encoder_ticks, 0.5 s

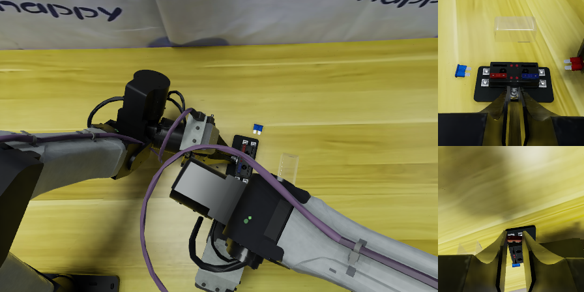R joints 64 104 72 -54 -7 -98, 166 -4 48, -7 13 -99, 31 95 10, 18. L joints -27 114 44 29 70 39, 257 10 23, -20 -95 -23, -98 20 1, 10. Camera 138 16 605, 23 3 -97, 3 -100 -2
2772,3227,2869,1436,1970,934,18,1745,3348,2548,2379,2847,2491,10

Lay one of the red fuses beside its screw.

2794,3252,2908,1361,2026,894,0,1747,3354,2541,2365,2821,2489,0
